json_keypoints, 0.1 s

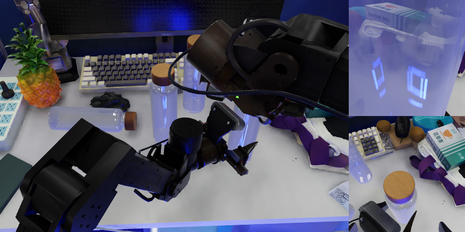R 355 -125 275, 71 -33 -62, -41 -91 0, 74. L 417 -152 71, 43 -89 -17, -90 -44 3, 62. Camera -25 56 625, 69 -8 -72, -11 -99 0
{"right": {"points": [269.8, -86.1, 350.1, 374.7, -82.3, 275.3, 336.0, -168.0, 275.7]}, "left": {"points": [365.8, -45.2, 91.7, 379.8, -169.8, 72.4, 453.9, -134.0, 70.4]}}

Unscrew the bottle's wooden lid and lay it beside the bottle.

{"right": {"points": [276.3, -85.7, 344.3, 381.4, -86.6, 269.6, 339.4, -171.2, 271.3]}, "left": {"points": [365.4, -45.3, 91.3, 396.0, -162.1, 75.3, 433.9, -144.6, 74.7]}}
